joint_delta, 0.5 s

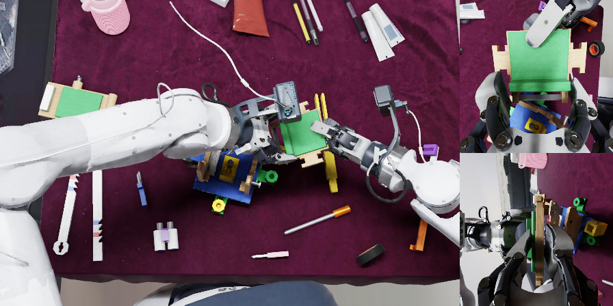R joints -21 -16 -10 -110 57 -7 13, 441 -134 221, 52 79 -32, -2 -37 -93, 16. L joints -8 -71 38 -90 -6 -16 -2, 425 -82 210, 9 -77 -63, -97 -20 10, 85. Camera 118 21 1326, 24 0 -97, 2 -100 0

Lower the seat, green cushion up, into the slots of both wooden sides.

R499500499499499499500484 L500500500500500500500513
